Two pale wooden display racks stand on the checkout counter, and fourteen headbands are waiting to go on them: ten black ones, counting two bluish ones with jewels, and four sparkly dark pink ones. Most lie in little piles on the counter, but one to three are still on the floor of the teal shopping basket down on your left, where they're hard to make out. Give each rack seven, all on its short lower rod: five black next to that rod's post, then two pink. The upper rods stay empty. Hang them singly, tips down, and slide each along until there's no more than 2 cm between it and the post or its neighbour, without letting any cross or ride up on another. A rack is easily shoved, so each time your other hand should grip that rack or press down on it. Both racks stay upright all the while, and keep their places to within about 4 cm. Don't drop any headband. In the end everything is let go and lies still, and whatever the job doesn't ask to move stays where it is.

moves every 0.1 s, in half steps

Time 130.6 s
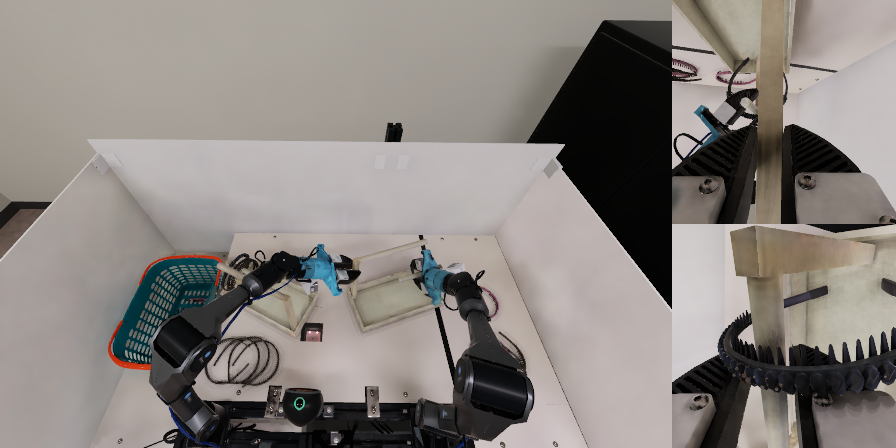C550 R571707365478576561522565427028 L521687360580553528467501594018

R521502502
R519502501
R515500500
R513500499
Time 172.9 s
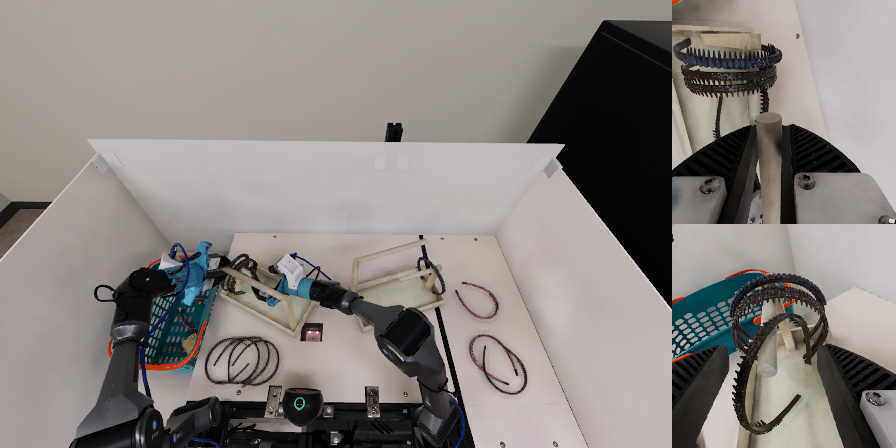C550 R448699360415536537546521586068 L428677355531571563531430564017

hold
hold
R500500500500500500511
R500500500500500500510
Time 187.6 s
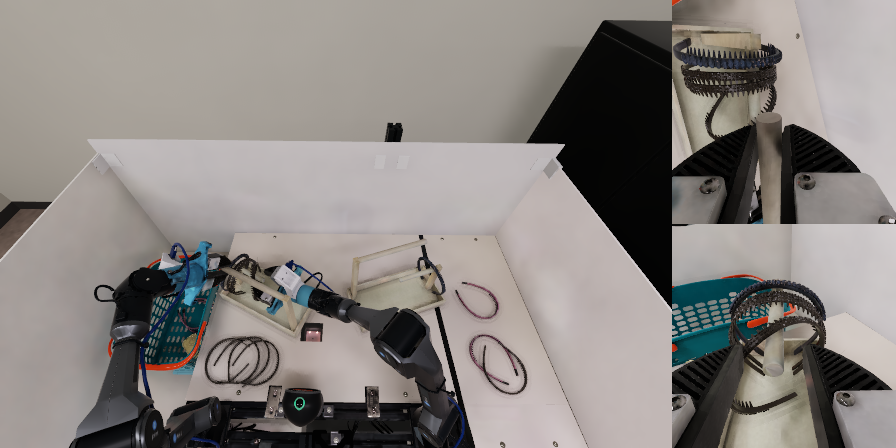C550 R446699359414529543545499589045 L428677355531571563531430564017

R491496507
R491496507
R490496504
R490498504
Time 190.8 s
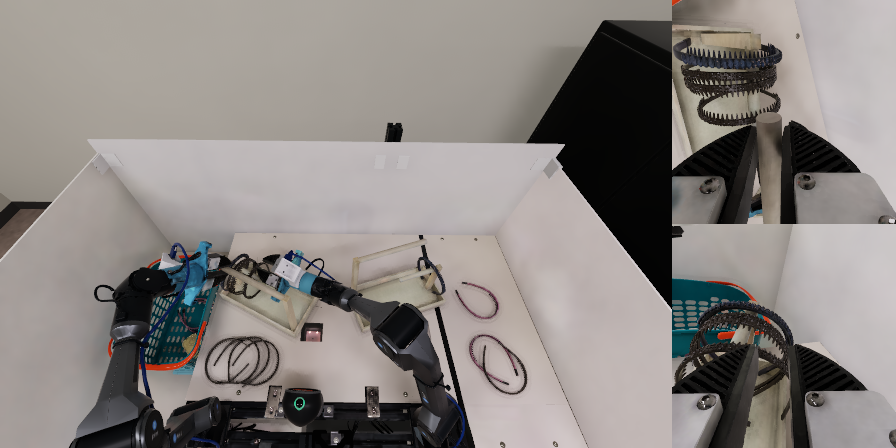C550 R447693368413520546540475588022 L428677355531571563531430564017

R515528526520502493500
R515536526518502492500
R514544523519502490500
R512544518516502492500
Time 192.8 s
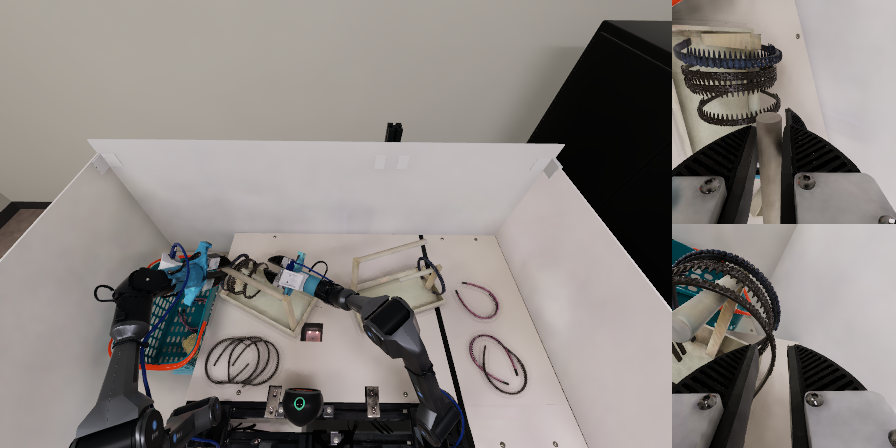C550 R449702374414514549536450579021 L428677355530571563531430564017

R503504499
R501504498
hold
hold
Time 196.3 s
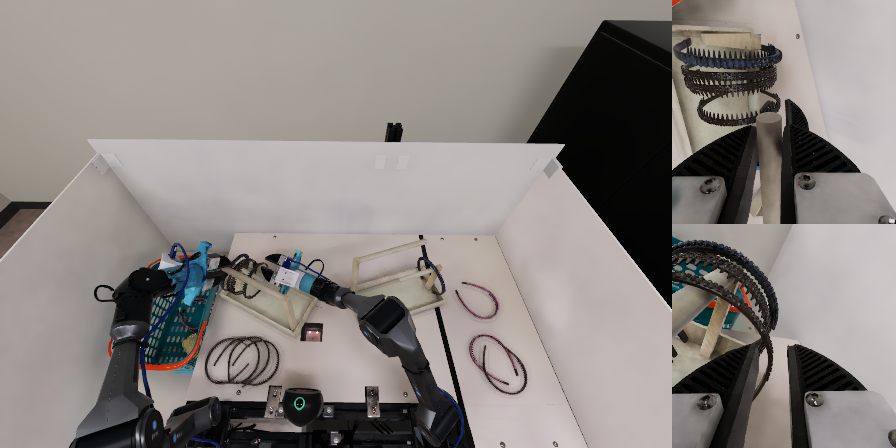C550 R446703376415516550537451579021 L428677355530571563531430564017

R498500499498500499479
R498500499498500499479
R500500500500500500492
hold
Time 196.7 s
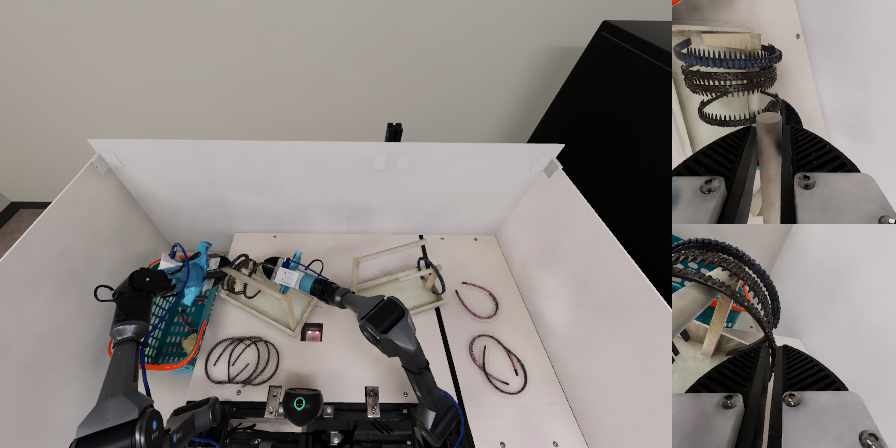C550 R446704376415517550537451579004 L428677355530571563531430564017

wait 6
R499496502497500503497
R499496502494502504497
R499498502491502505497
R498500504490500504497
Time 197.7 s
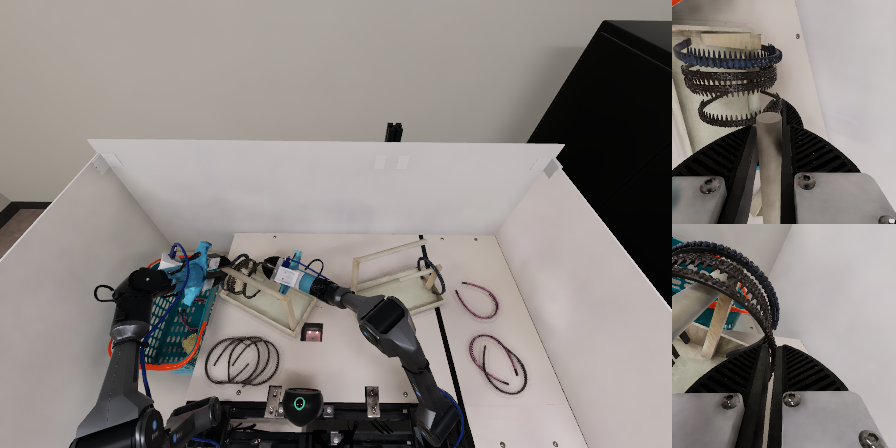C550 R446703376415516550538453580004 L428677355530571563531430564017

R497500503486500507497
R497502503486500507497
R497508503484502507497
R496512505483502506497
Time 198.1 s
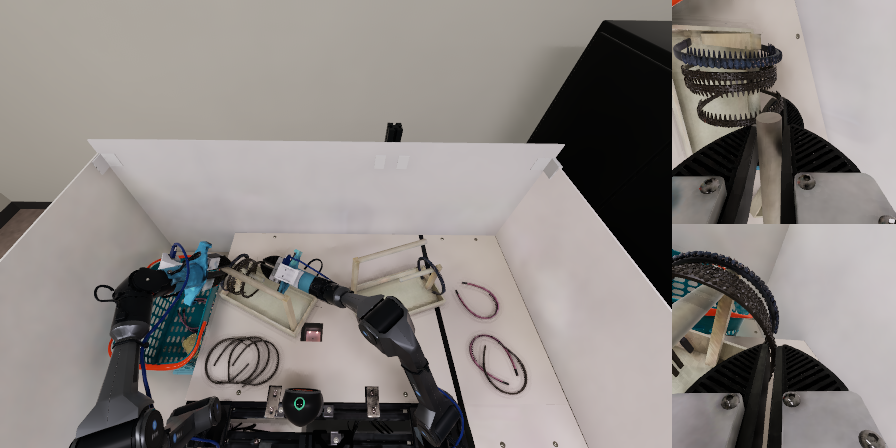C550 R445703377414516549540460583004 L428677355530571563531430564017

R496514505480502507497
R497516507477502508497
R497518507475502509497
R495520507475502509497
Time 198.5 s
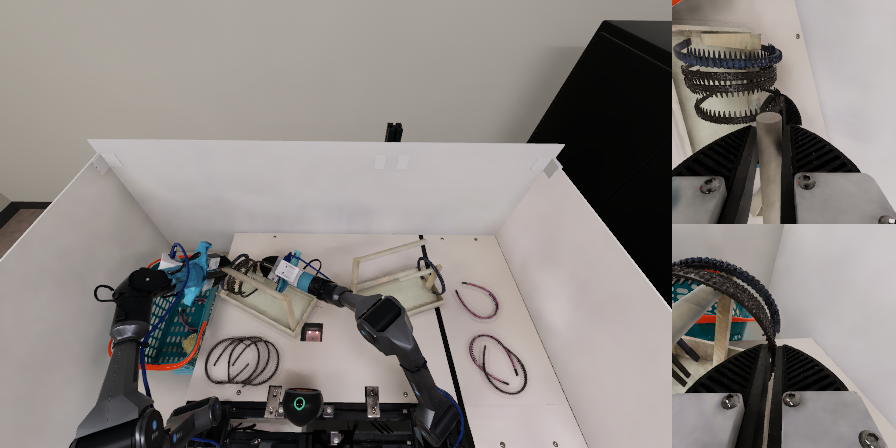C550 R444705377413516547542472586004 L428677355530571563531430564017

R493520506475502509497
R493520506475502509497
R491520505475502509497
R491520505475502507497
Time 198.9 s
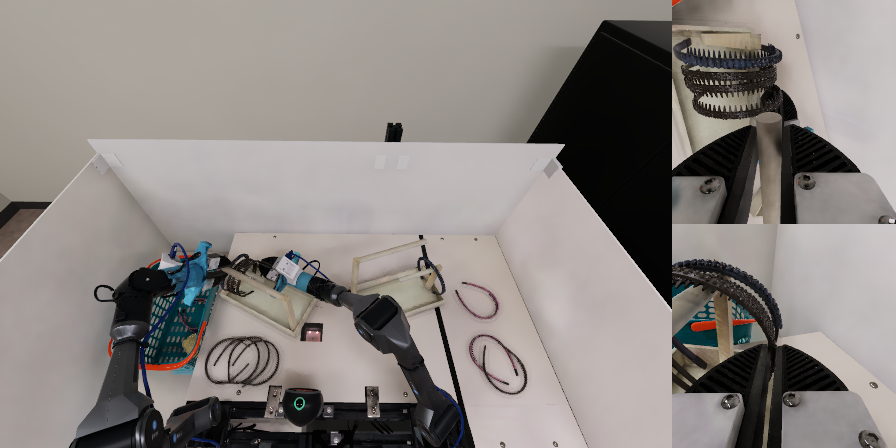C550 R442707378413516546545487589004 L428677355530571563531430564017

R491518505477500508497
R491518505478500506497
R491518505481502505497
R493518506483502504497
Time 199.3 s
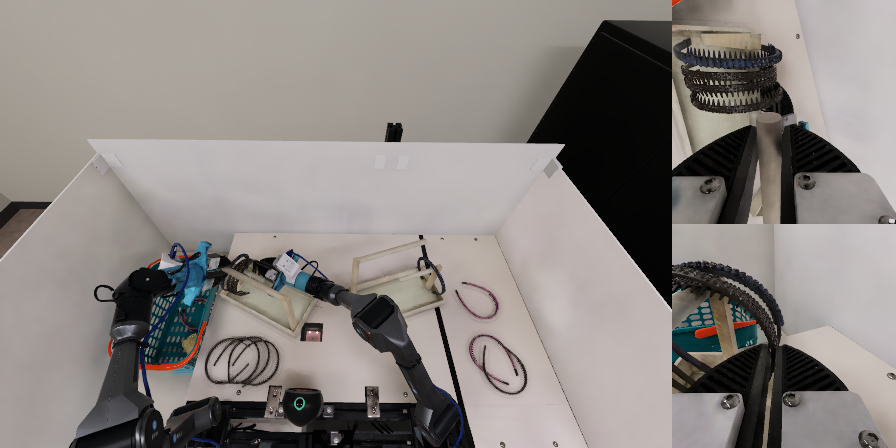C550 R441709379412517545545498589004 L428677355530571563531430564017

R493518506486502503497
R494516504486502503497
R495516502488502502497
R494516500489500500497
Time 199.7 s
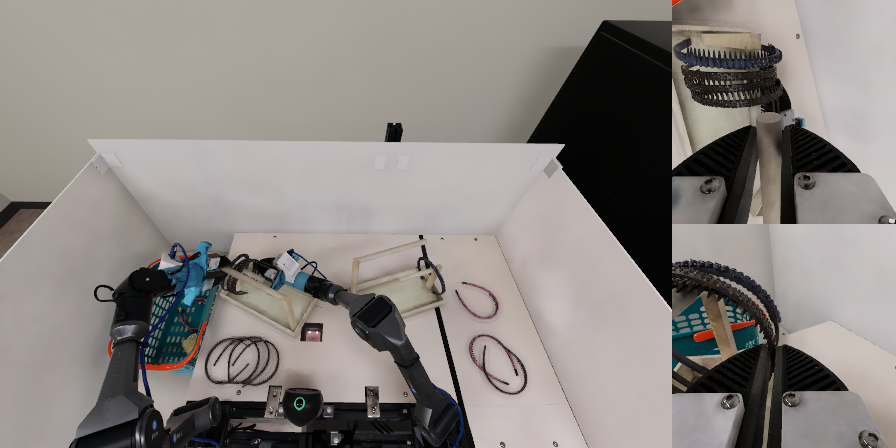C550 R440711380412517545546505589004 L428677355530571563531430564017

R494516500491500501497
R493516501491500501497
R496512500494500500497
R496508498
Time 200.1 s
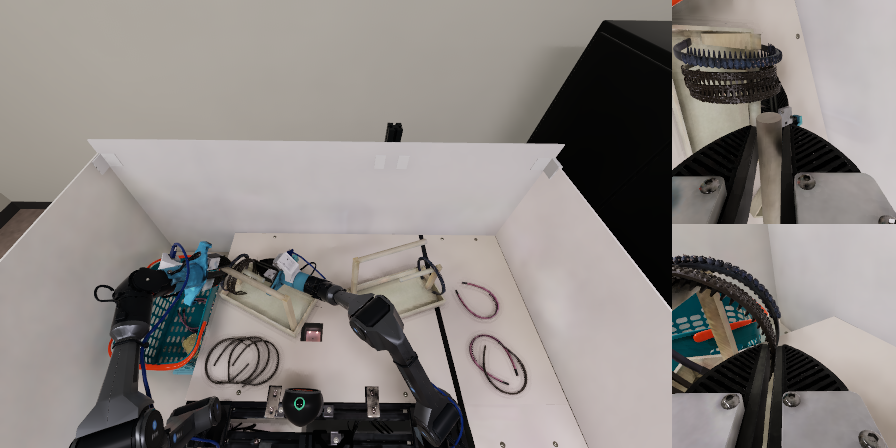C550 R439713380412517544546509588004 L428677355530571563531430564017

R498506499497500497514
R498506499497500497512
R499506497497502497508
R501508498
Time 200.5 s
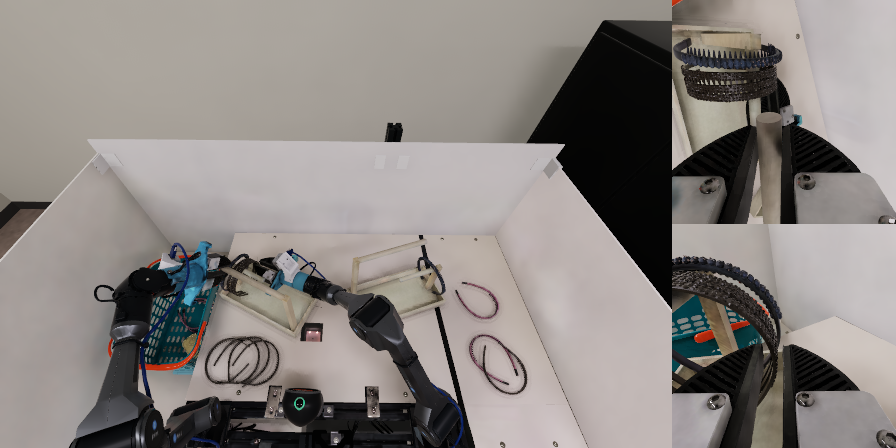C550 R439713380412517544546509589014 L428677355530571563531430564017

R501508498
R502504501
R504502502
hold
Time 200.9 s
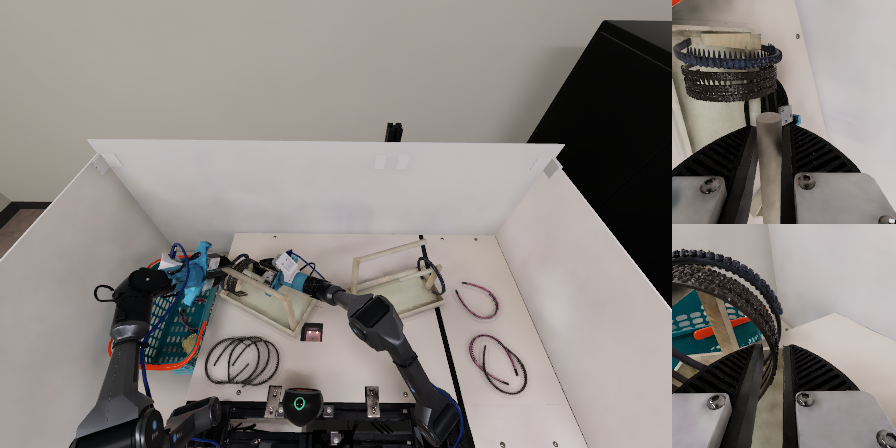C550 R439714380412519544546509588014 L428677355530571563531430564017

hold
hold
hold
hold
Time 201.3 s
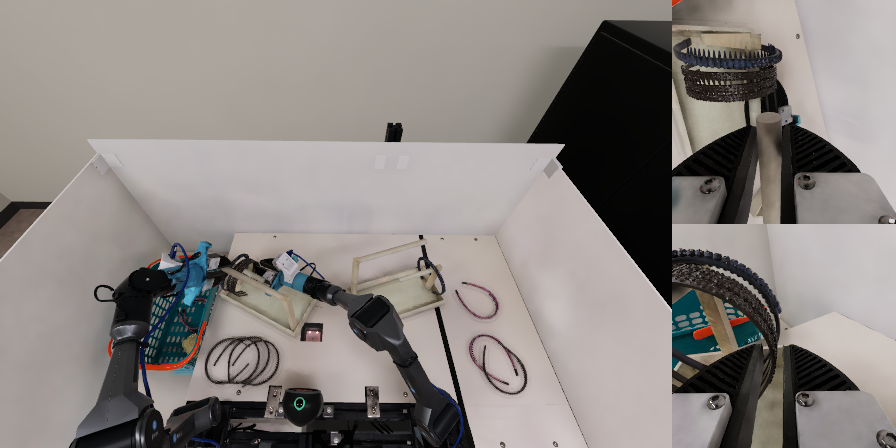C550 R439714380412519544546510588014 L428677355530571563531430564017

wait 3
R516500492
R533500483
R546498478
R550492479
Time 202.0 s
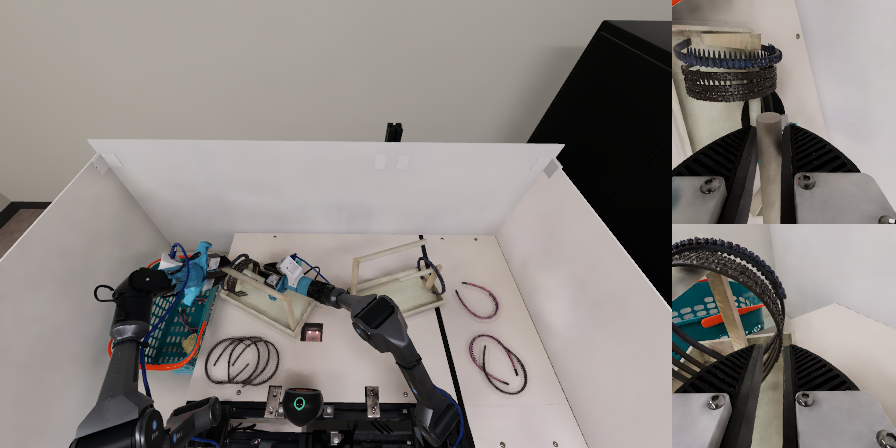C550 R444715376412521544546510588014 L428677355530571563531430564017

R561484482496504505500
R570480481488510508500
R575468485478520511500
R575460492473526513500
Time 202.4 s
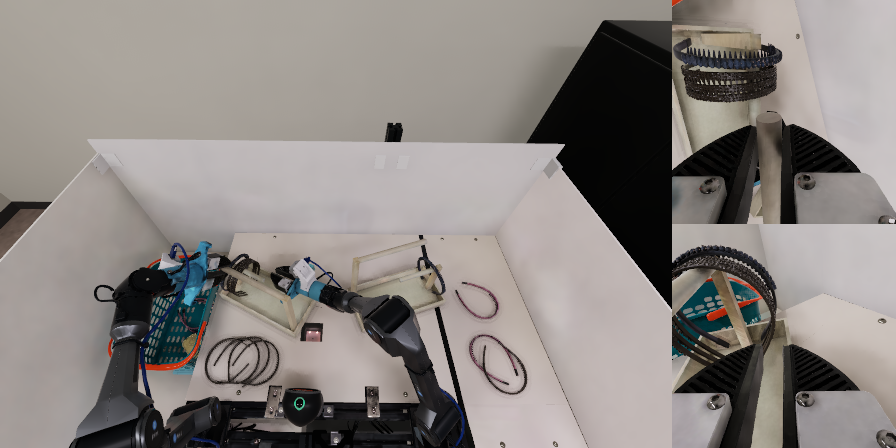C550 R455712372415523548552518584014 L428677355530571563531430564017

R570452498467530512500
R566454503464532509500
R560456501462532508500
R555458497460530508500
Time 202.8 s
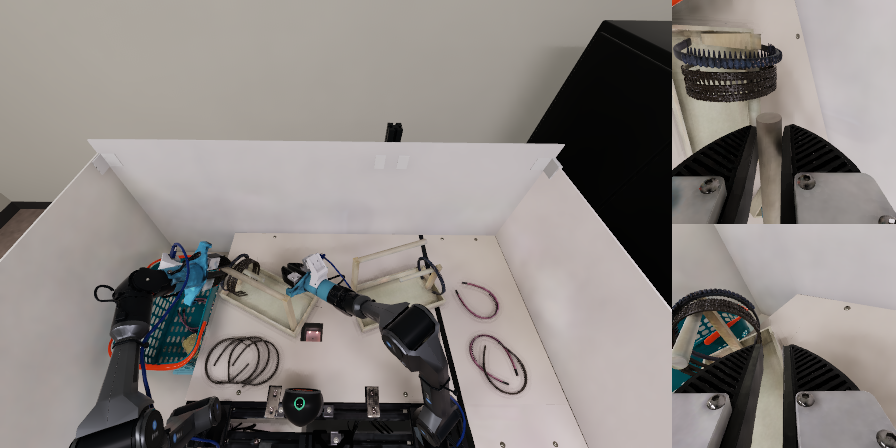C550 R466703371424529558564536568014 L428677355530571563531430564017

R550458488458528507500
R548458478458528507500
R547460470460526508500
R547464463460526508500
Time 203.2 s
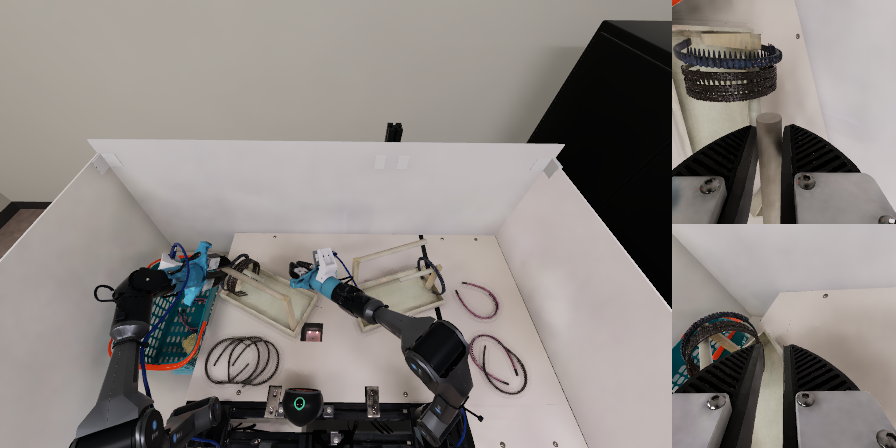C550 R475694367432538562572551547014 L428677355530571563531430564017

R552466458461526506500
R556466454461526506500
R564472455465526505500
R569476457465528505500
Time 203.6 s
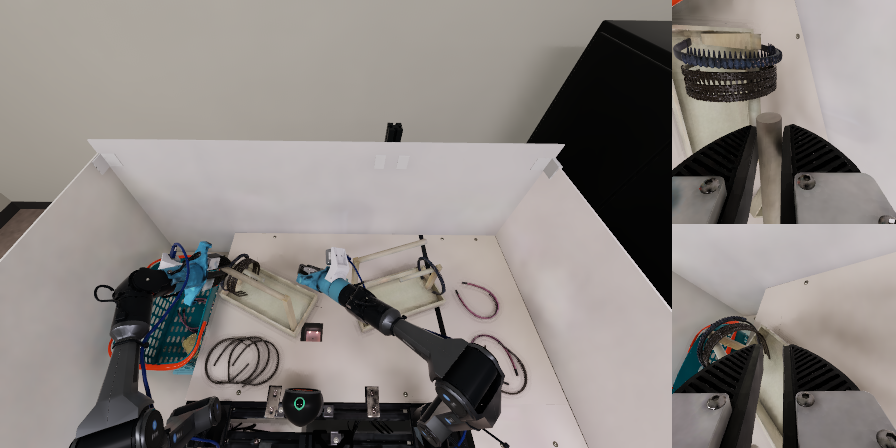C550 R484687359440548564575561525014 L428677355530571563531430564017

R551488469475520503500
R553494470477522504500
R562498469477524504500
R553500476482520501500
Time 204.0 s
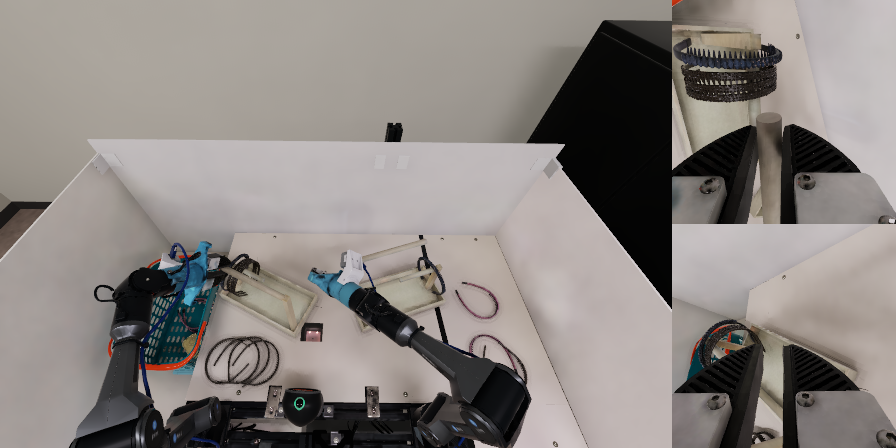C550 R494685353446555564575566505014 L428677355530571563531430564017

R561504477482520501500
R568508476480522502500
R558510480482520501500
R564516481480522502500
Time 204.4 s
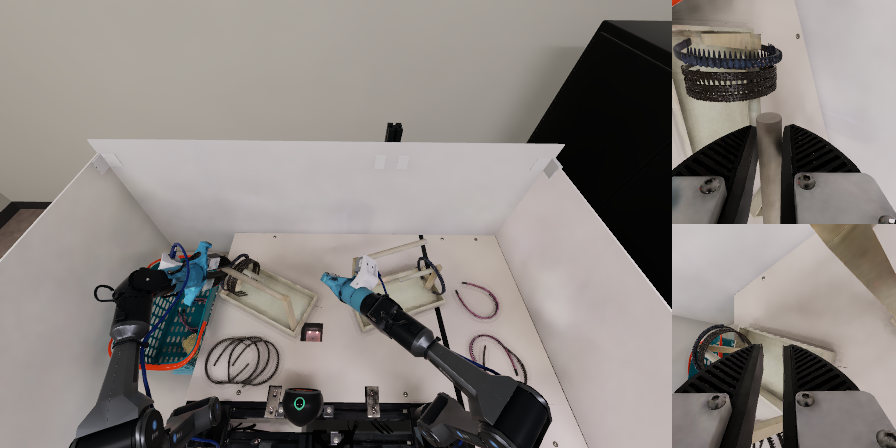C550 R503684348452560564573568491014 L428677355530571563531430564017

R573520480479526504500
R570522481481524505500
R572526482479526504500
R575528481478528506500
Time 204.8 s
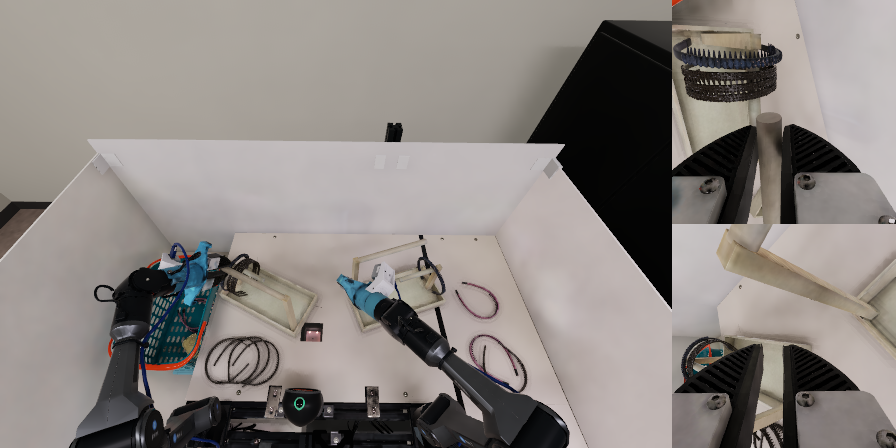C550 R514687344459566563568568474014 L428677355530571563531430564017

R568526482481526505500
R570530481479528504500
R576532479478530506500
R568528482481526505500
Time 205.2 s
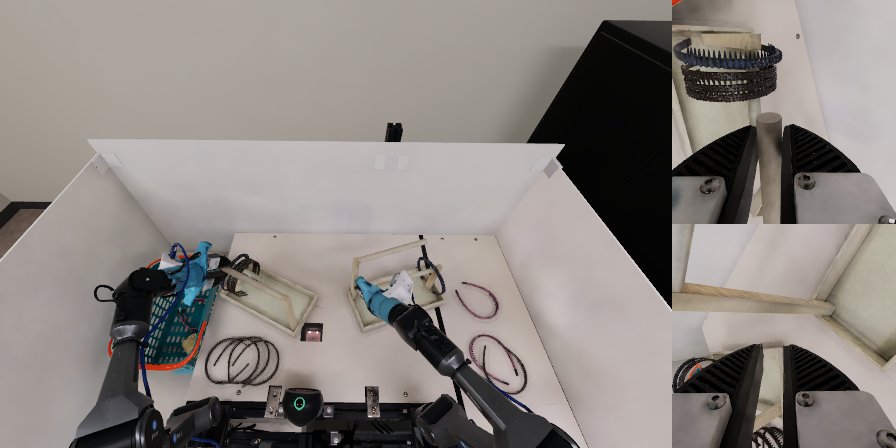C550 R525691340466571561560567456014 L428677355530571563531430564017

R569530479481526505500
R572530477481528505500
R565528479481524503500
R567530478481526503500
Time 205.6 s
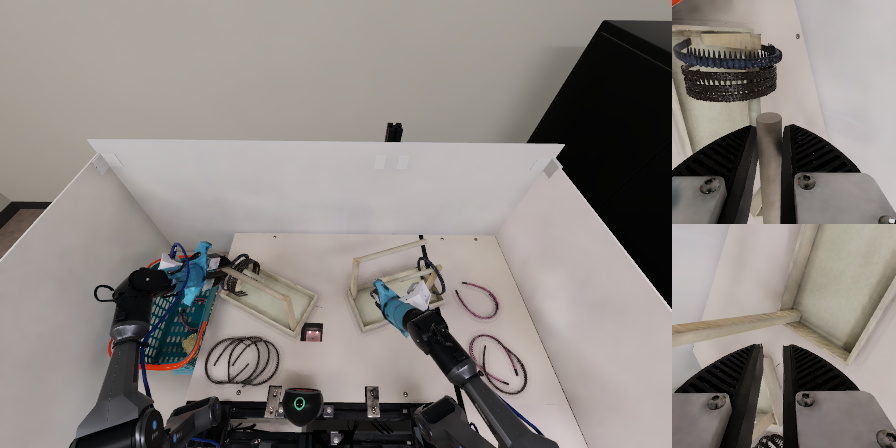C550 R536694336472576559549564441014 L428677355530571563531430564017

R573530476479528504500
R563526478481526503500
R563528474481526503500
R569530470481528505500
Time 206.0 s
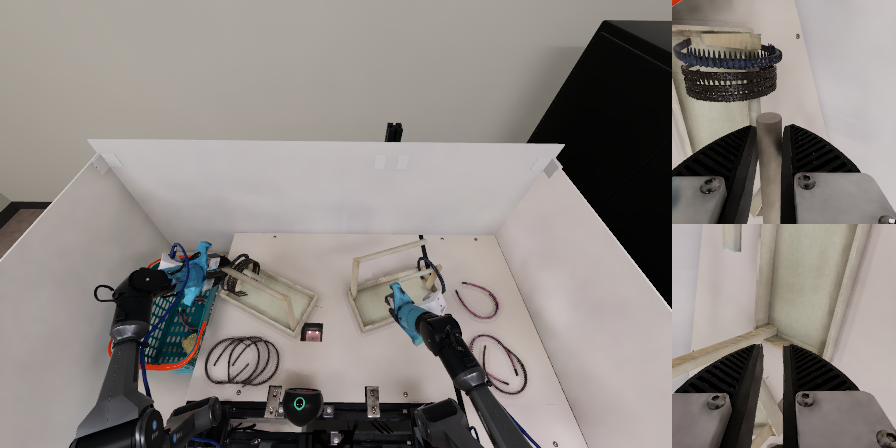C550 R546698331479581555537559428014 L428677355530571563531430564017

R560528475483524504500
R561528471481526503500
R567530469479530504500
R559526472481526503500
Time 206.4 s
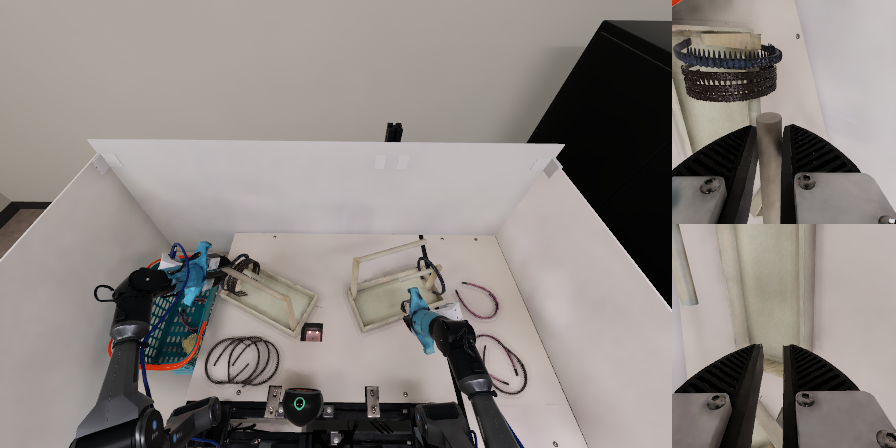C550 R557701327485585551522553418014 L428677355530571563531430564017

R560528470481526503500
R566530466481528505500
R557528471483524504500
R557528467481524503500
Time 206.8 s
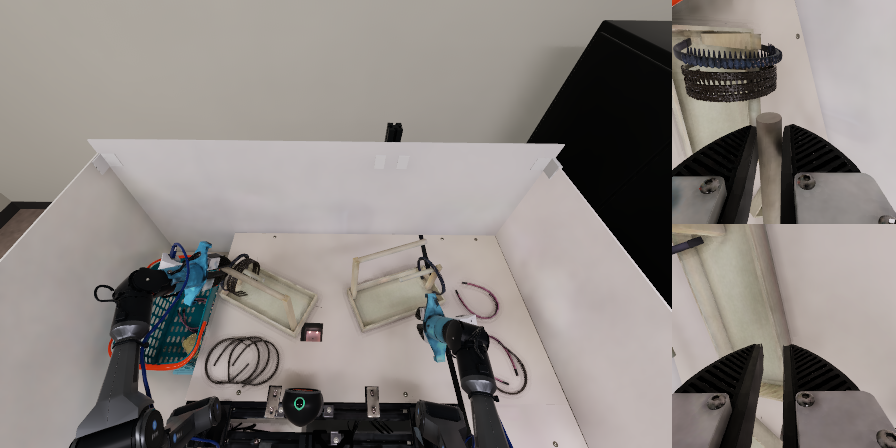C550 R566705322490589545507546411014 L428677355530571563531430564017

R563530463481528505500
R555528466481524505500
R556532464480526507500
R562534460479528509500
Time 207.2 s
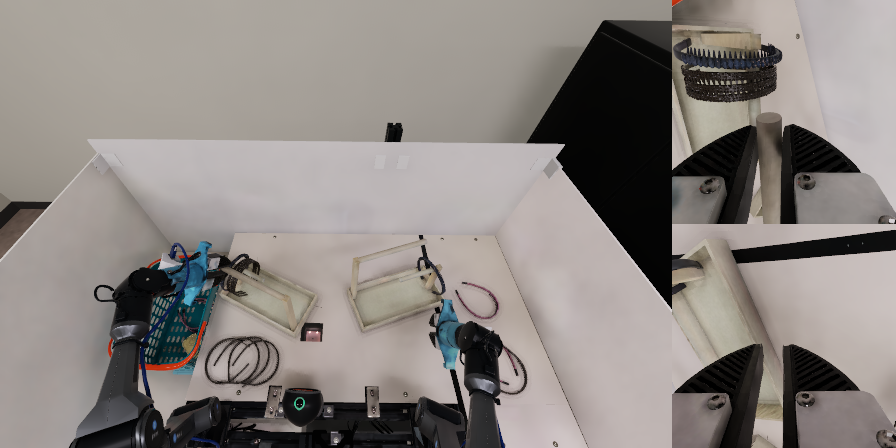C550 R575707317495591540491540409014 L428677355530571563531430564017

R553530465482524508500
R554532462479524509500
R560532458479528509500
R554528462481526510500
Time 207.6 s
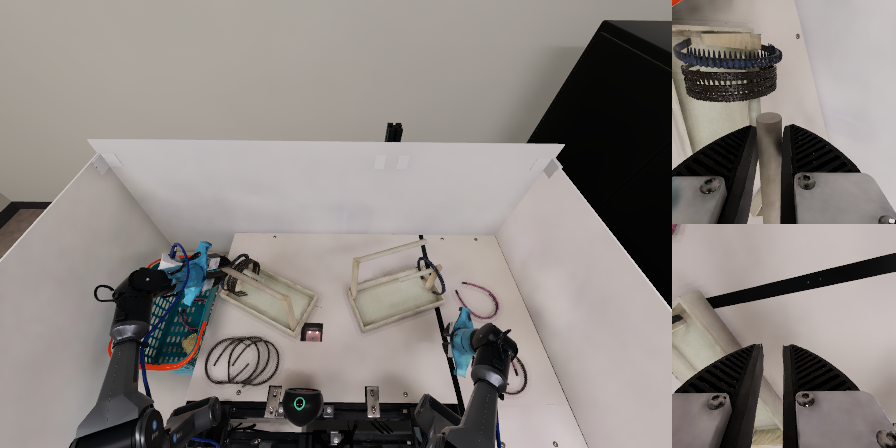C550 R584711311497595532474530408014 L428677355530571563531430564017

R557526461484526508500
R563524457484526508500
R562520460484524508500
R564522459484524508500
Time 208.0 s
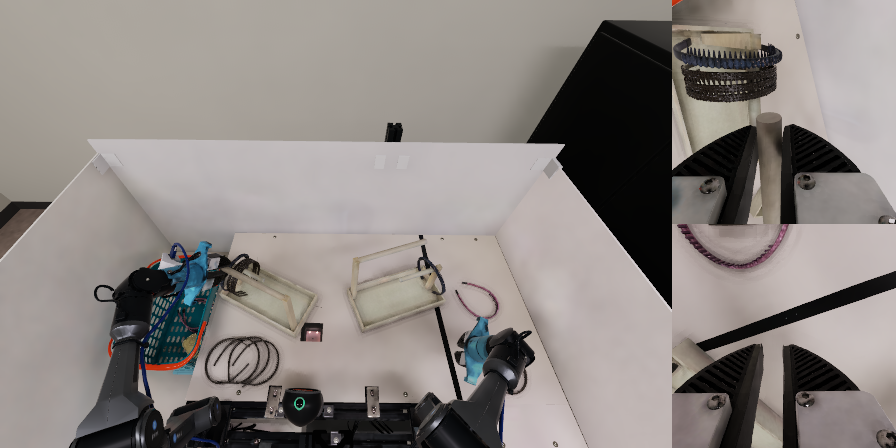C550 R593715305497597526458522412014 L428677355530571563531430564017

R568524454484526508500
R566524454484524508500
R568524450484524508500
R569526448484526508500
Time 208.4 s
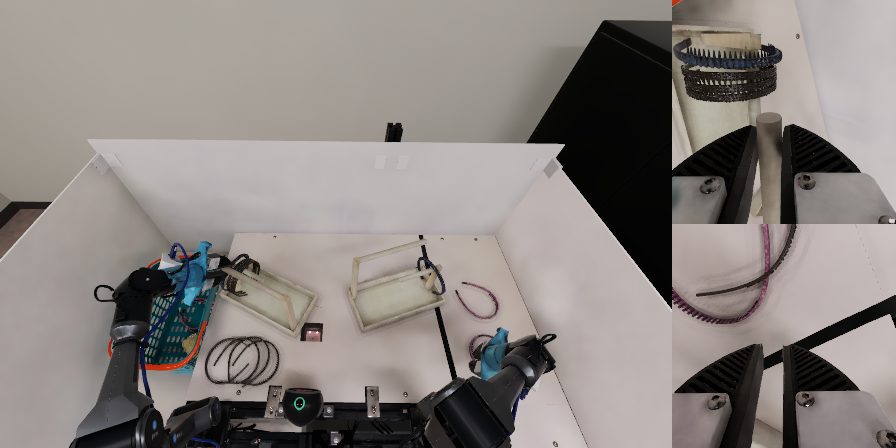C550 R603718299495598520444514419014 L428677355530571563531430564017

R566526449484524507500
R548520461488516504500
R541518467490514504500
R538516470491514505500
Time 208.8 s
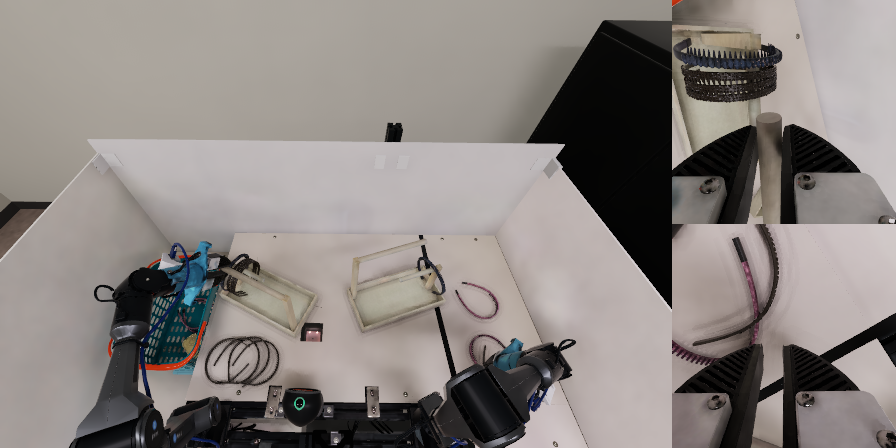C550 R609721293493599515436507424014 L428677355530571563531430564017

R540516471492514503500
R535514473492512503500
R531514476493510501500
R528512479493508501500
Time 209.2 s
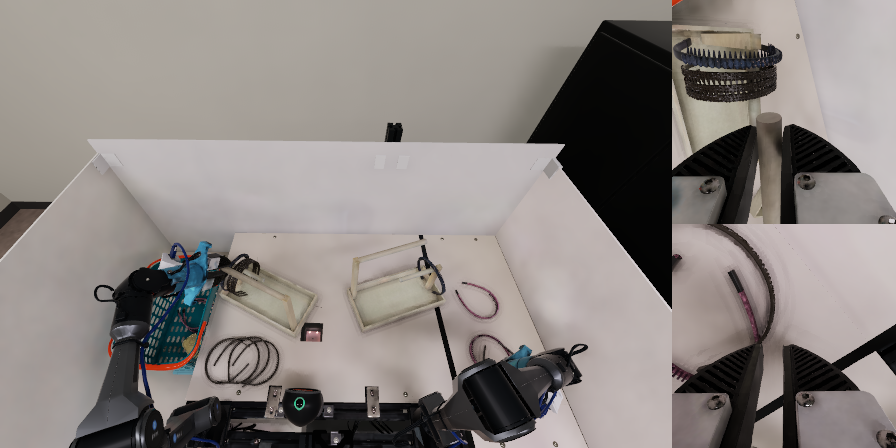C550 R613723291492599513431504428014 L428677355530571563531430564017

R527510481493508501500
R526510483495508502500
R525510482495508502500
R522510483495506502500
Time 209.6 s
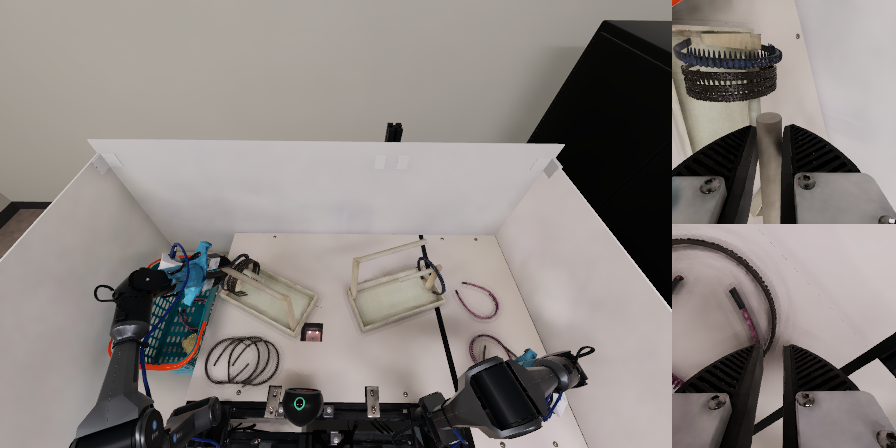C550 R615724289491599512429502430014 L428677355530571563531430564017

R517508485496504500500
R513506488
R513506490
R512506492
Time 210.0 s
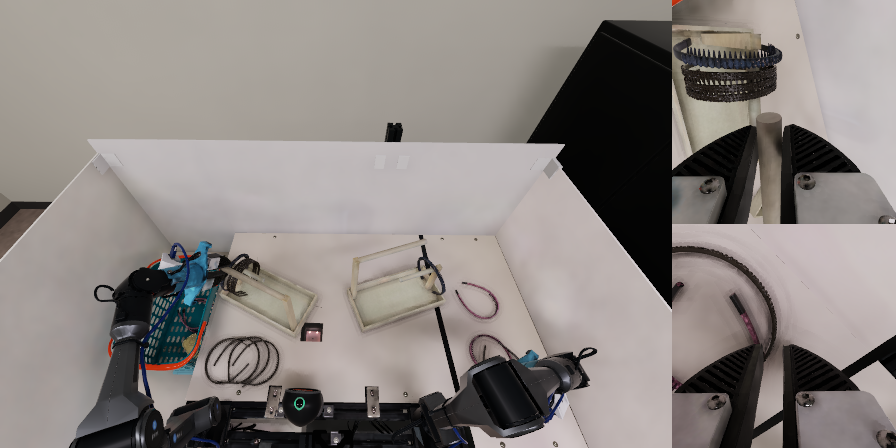C550 R616724288491599512428501431014 L428677355530571563531430564017

R512506492
R509504493
R506502496
hold
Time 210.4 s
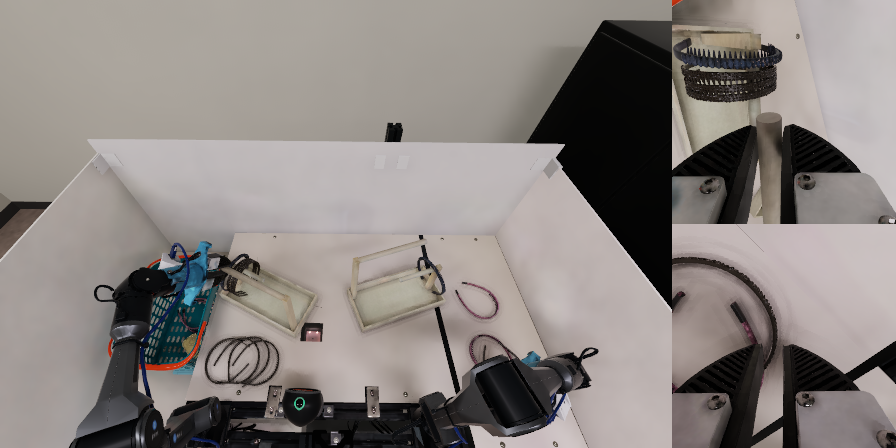C550 R617725288491599510428501431014 L428677355530571563531430564017

hold
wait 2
R504516495504496502500
R507534492509492504500
R504542495507492503500
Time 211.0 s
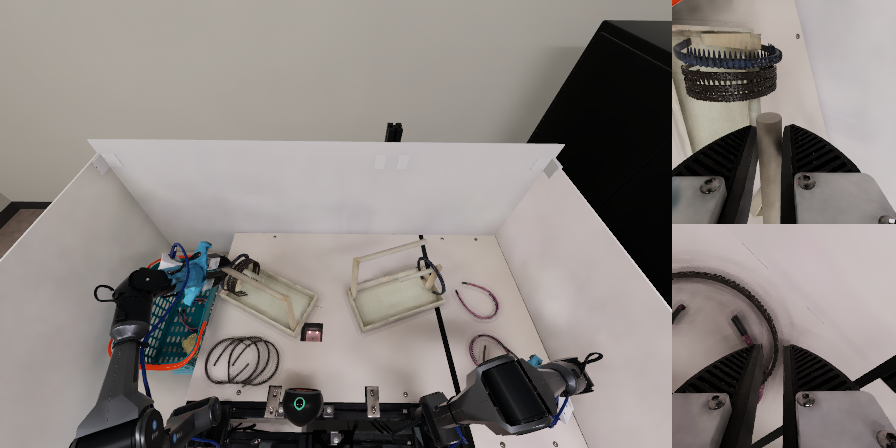C550 R619728286491599511429501430014 L428677355530571563531430564017

R495542502507494503500
R490534504
R490528504
R490518504
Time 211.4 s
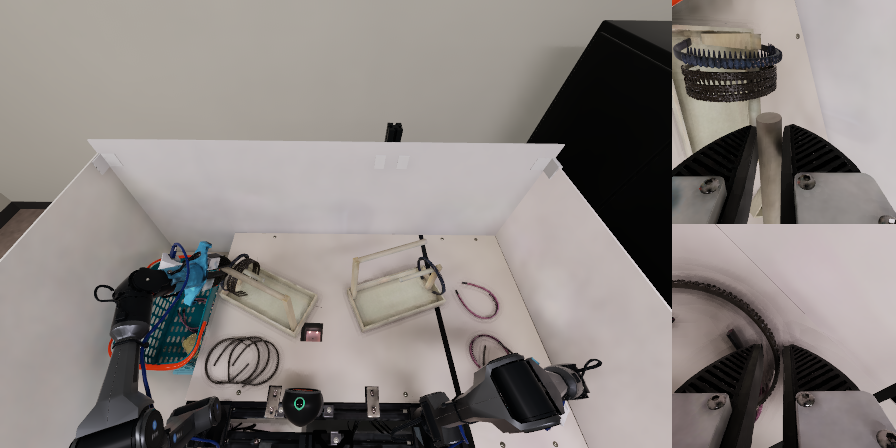C550 R620733286491599513430503429014 L428677355530571563531430564017

R488510504
R488506504
R487504505
R485504505
